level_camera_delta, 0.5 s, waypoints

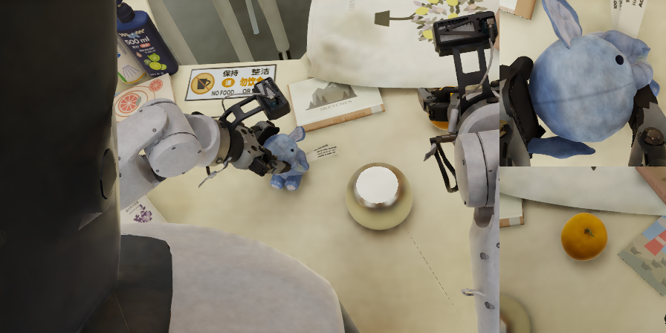R 138 650 441, 2 56 83, 100 -3 0, 121. L -167 791 452, 51 82 26, 46 0 -89, 59. Camera 852, -24 85 47, 96 27 0

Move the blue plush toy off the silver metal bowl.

L500500500500500500538
